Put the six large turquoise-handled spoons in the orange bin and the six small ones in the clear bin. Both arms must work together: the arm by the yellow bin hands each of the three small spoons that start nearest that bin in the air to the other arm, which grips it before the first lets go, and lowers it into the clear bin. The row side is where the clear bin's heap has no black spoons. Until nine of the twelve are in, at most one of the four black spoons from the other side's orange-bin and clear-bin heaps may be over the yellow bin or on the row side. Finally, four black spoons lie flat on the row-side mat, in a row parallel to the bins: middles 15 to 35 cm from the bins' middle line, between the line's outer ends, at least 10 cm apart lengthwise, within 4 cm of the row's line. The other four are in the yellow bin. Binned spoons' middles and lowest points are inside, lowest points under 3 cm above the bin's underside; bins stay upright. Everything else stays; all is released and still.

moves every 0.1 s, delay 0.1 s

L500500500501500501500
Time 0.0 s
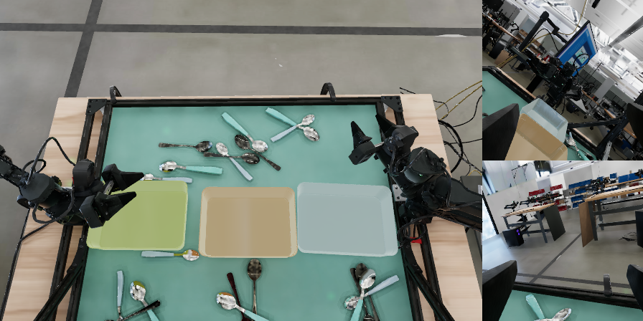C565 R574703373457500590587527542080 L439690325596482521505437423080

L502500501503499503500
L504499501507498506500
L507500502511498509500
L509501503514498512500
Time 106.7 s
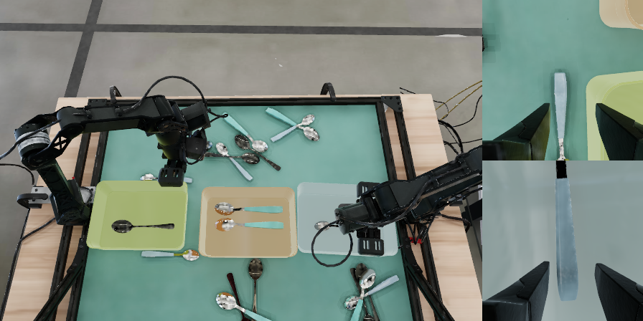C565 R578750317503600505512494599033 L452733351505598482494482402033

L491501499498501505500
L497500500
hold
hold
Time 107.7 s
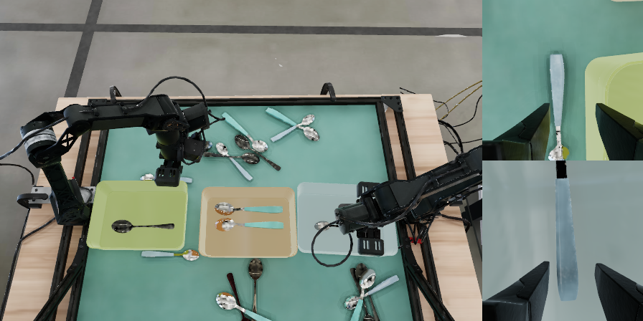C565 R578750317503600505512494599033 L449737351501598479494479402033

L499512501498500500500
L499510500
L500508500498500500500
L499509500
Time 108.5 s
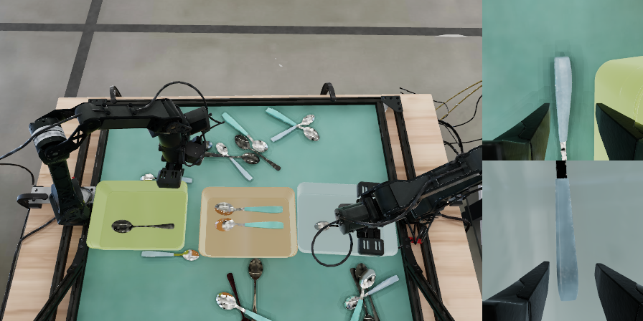C565 R578750317503600505512494599033 L449744352500597474494475403033

L500504500
L500504499
L500505499499500500500
L499506499
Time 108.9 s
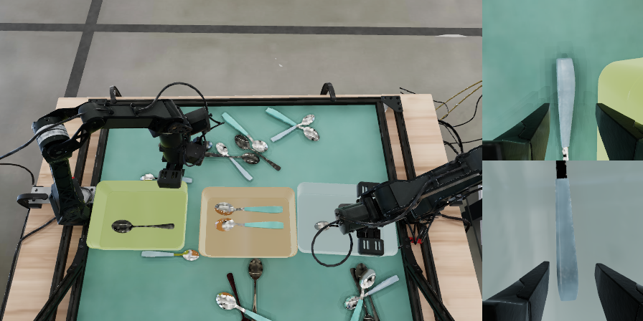C565 R578750317503600505512494599033 L449746351500596473494473404033

L500504499498500500500
L500504500
L500504500
L500504500
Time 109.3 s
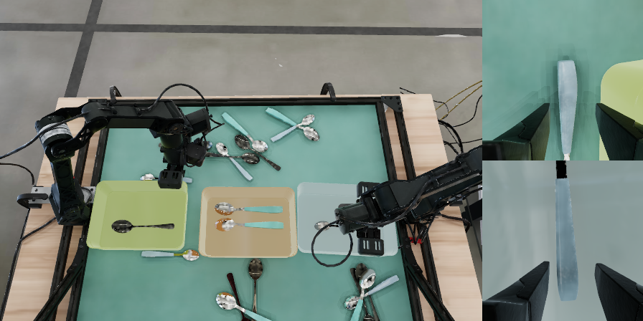C565 R578750317503600505512494599033 L449747352500596471494471404033

L500504500
L500504500
L500504500
L499505499
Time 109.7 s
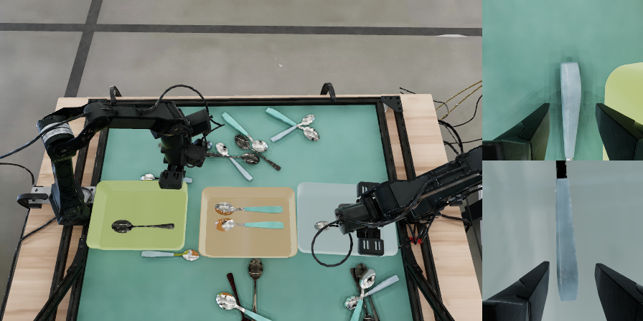C565 R578750317503600505512494599033 L449749352500596471494471404033

L499505499
L499505499
L500503500
hold
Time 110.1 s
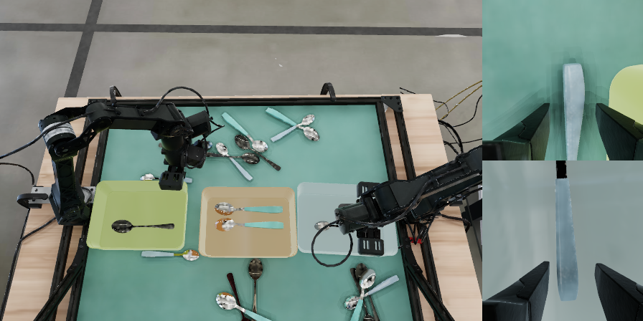C565 R578750317503600505512494599033 L449750352500596471494472404033

hold
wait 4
L499501500500500500466
L499501500500500500466
L500500500500500500480
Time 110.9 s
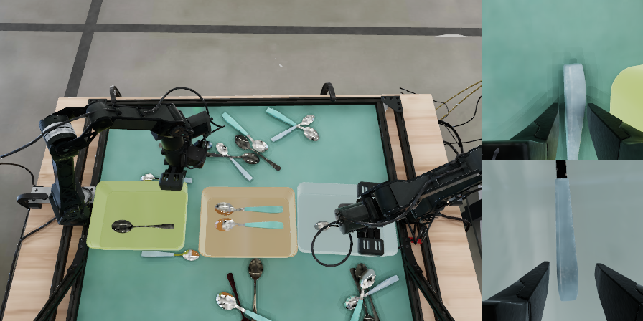C565 R578750317503600505512494599033 L449751351500596471494471404013

L500499500500500500487
L501499500500500500487
L501500500500500500487
L500494500
L499488500
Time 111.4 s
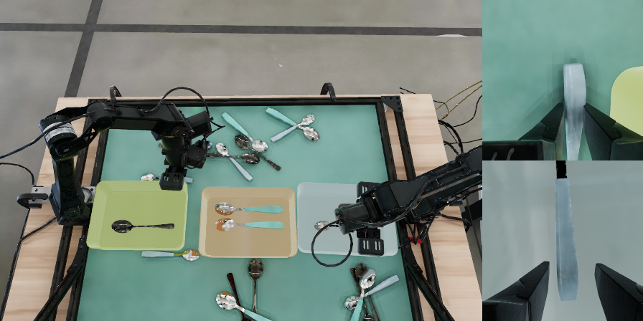C565 R578750317503600505512494599033 L449750352500596472494472404013

L500490500
L500490500
L500487500
L500490500
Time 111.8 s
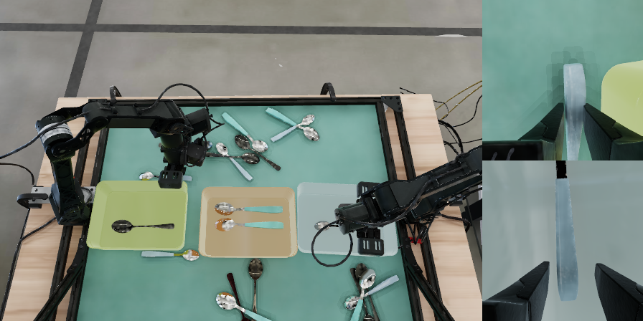C565 R578750317503600505512494599033 L449746352500596472494472404013

L499490499
L499488499
L501491501
L500491500
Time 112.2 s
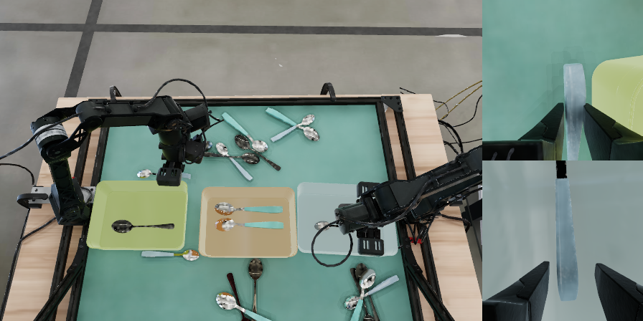C565 R578750317503600505512494599033 L449742351500596471494471404013

L500487500
L501490500
L499490499
L499488499
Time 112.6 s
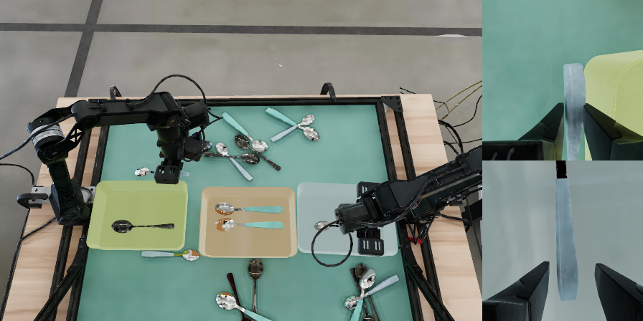C565 R578750317503600505512494599033 L449738351500596471494471404013

L500490500
L500490500
L500488500
L499491500
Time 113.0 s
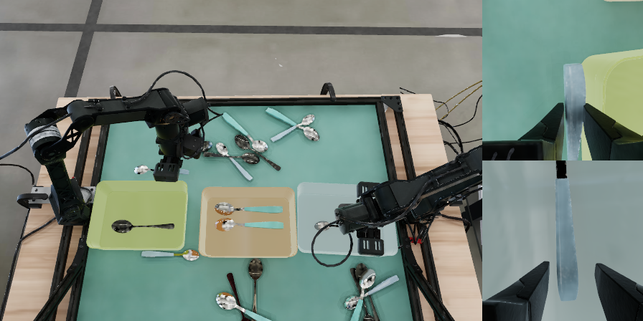C565 R578750317503600505512494599033 L449733352500596472494472404013

L499496500
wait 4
L502500500501500499490
L506501500502500497490
L512500501503499495490
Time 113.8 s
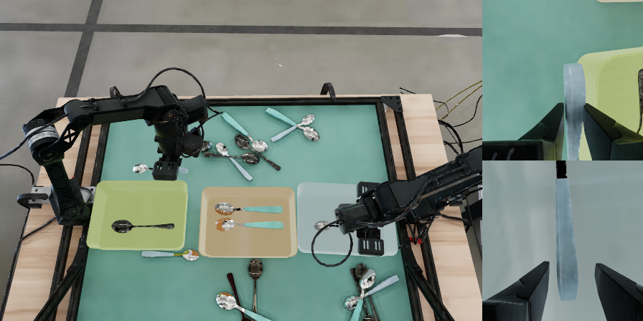C565 R578750317503600505512494599033 L450733351502596472493472404013

L517500502503498492490
L523498502504498489490
L529497501505498486490
L533494500505498484490
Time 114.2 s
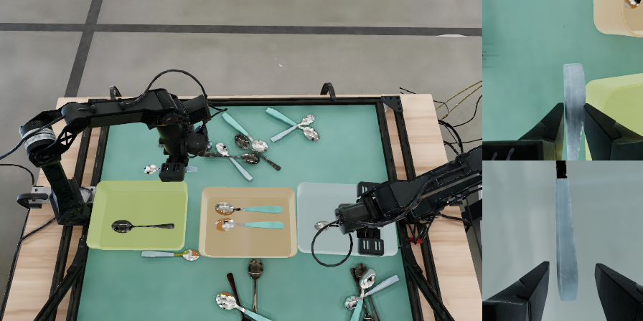C565 R578750317503600505512494599033 L458732352516596478492479402013

L537490499505498482490
L540485498505498480490
L542480496505498478490
L542475493503498477490
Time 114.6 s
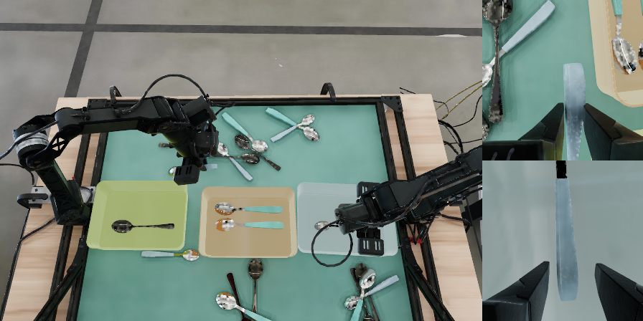C565 R578750317503600505512494599033 L474727351542589486491489401013

L542470491502499476490
L540465488501500475490
L537461486501500475490
L534456482500501474490
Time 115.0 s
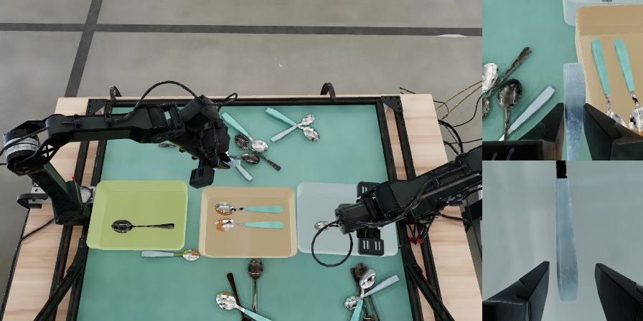C565 R578750317503600505512494599033 L491714347570570488489494401013

L529453480499502474490
L523451478498504475490
L518451477497504476490
L513451477497504477490
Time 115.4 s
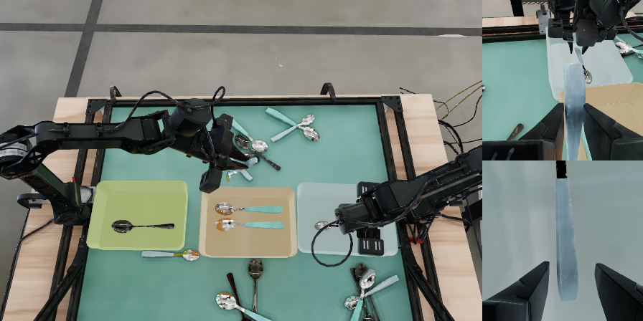C565 R578750317503600505512494599033 L501695339590541484484497401013

L508453476497505479490
L504455477497506481490
L500460478497505483490
L497464480498505484490
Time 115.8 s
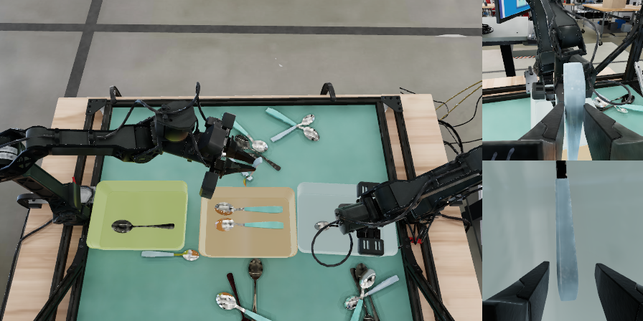C565 R578750317503600505512494599033 L504677330596515476476498403013

L496469483498505487490
L496475488498504490490
L496483490498503493490
L497490494499501495490
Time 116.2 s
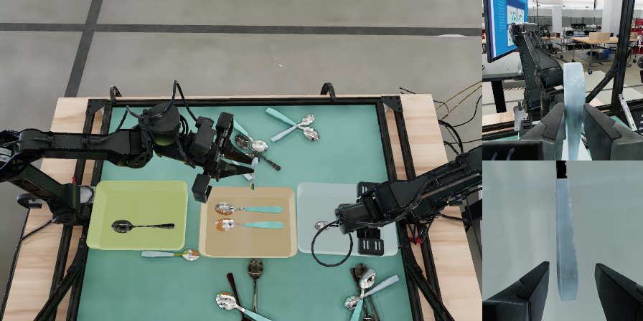C565 R578750317503600505512494599033 L503666324596499471471499404013

L498496497
hold
hold
hold
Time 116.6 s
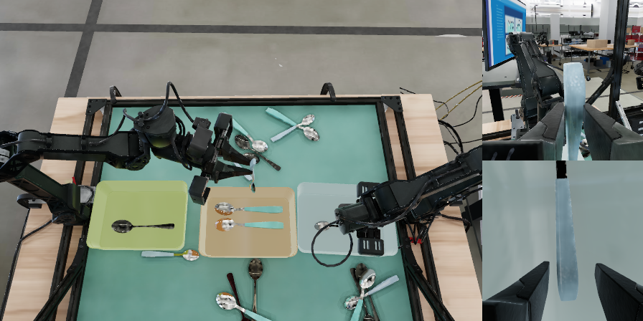C565 R578750317503600505512494599033 L502665323596497471470500404013

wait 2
R500495501
R500489501
R500487500
R500487499
R500487500
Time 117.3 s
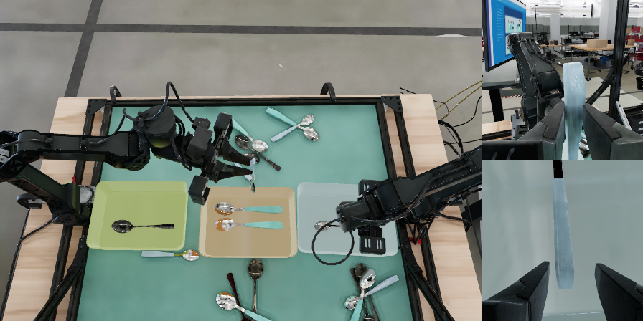C565 R578746317503600505512494599033 L502665323596497471471500404013

R500487500
R500492500
R500497500
hold
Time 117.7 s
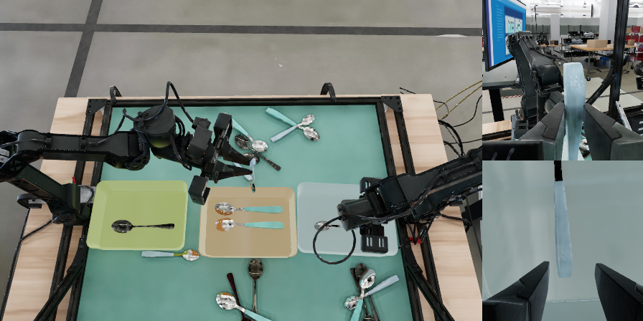C565 R578742317503600505512494599033 L502665323596497471470500404013

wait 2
R498500499
R492500498499499503500
R484499497498499507500
R475498496497499511500
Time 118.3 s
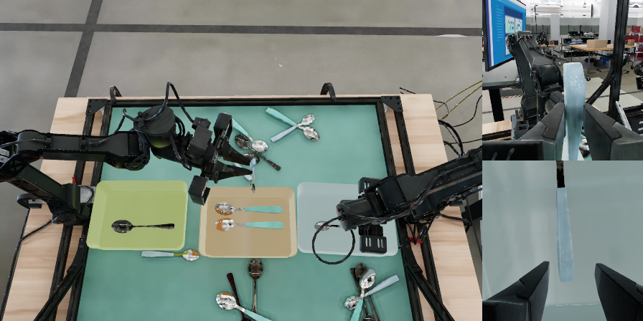C565 R575742316499600504511496599033 L502665323596497470470500404013

R467496495496500515500
R460493494496499518500
R455489495496499520500
R450483496496499522500
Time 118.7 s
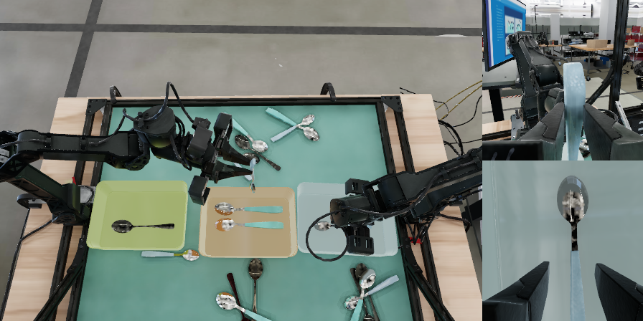C565 R560740314475597499510504599033 L502665323595497470470500404013

R447478497497499524500
R446472498498498526500
R446466501498499527500
R448460503499499528500
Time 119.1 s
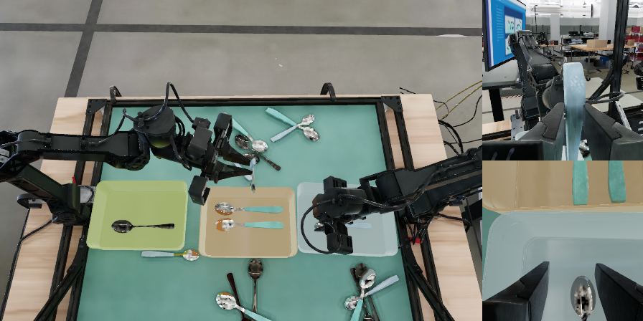C565 R538730314443582495505510599033 L502665323595497470470500404013

R452455505500499528500
R457451507501500528500
R462448509502501528500
R468446509502501528500
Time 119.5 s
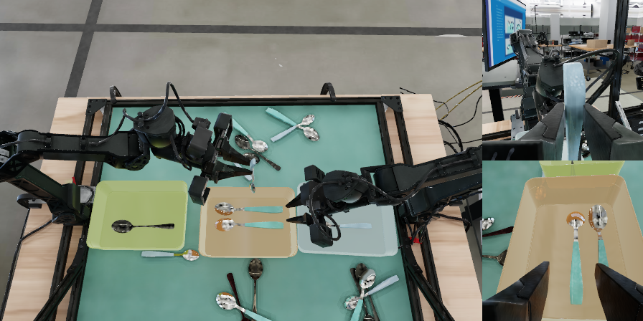C565 R520712316416554495500511599033 L502665323595497470470500404013

R474446510503501526500
R480449511503501524500
R486453511503502522500
R491457510503502520500
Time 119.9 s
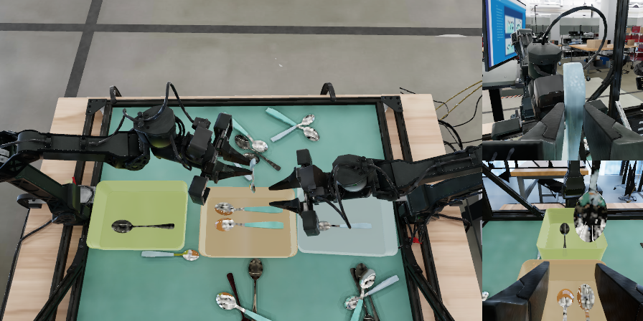C565 R510692321403522498499506600033 L502665323595497470470500404013

R494463509503502517500
R497470507503501513500
R499478505502501509500
R499488503501501505500
